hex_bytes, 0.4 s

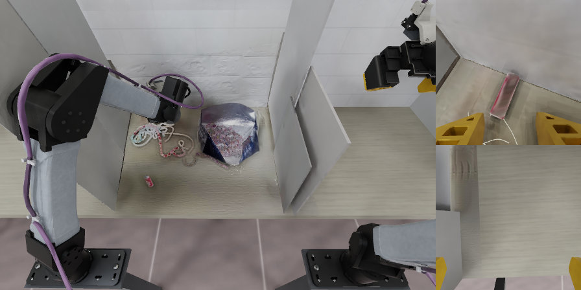R 353 257 353, 2 90 43, 100 0 -4, 93. L -223 518 575, -46 54 70, 88 15 46, 37. Camera 549, -1 78 62, 100 1 0

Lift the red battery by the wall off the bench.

8008008008008008000008067D789981E830795997
